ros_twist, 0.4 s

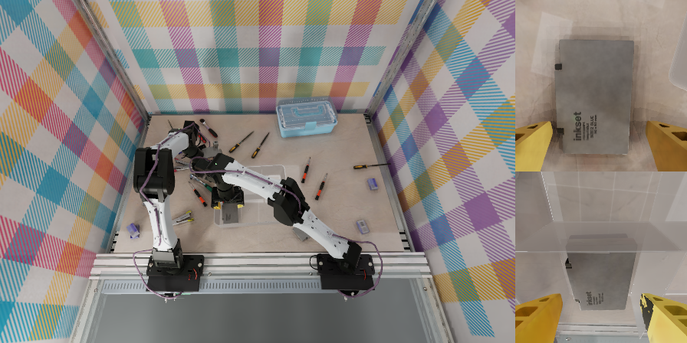R 211 120 62, -16 -2 -99, 8 -100 0, 66. L 417 230 26, 8 -29 -95, -96 -27 0, 80. Camera -162 6 950, 51 0 -86, 0 -100 -1

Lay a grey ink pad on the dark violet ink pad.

right_twist: {linear: {x: 0.005, y: 0.008, z: -0.001}, angular: {x: 0.03, y: -0.02, z: -0.02}}
right_gripper: {position: 0.066}
left_twist: {linear: {x: 0.003, y: 0.000, z: -0.001}, angular: {x: 0.00, y: 0.00, z: 0.00}}
left_gripper: {position: 0.079}
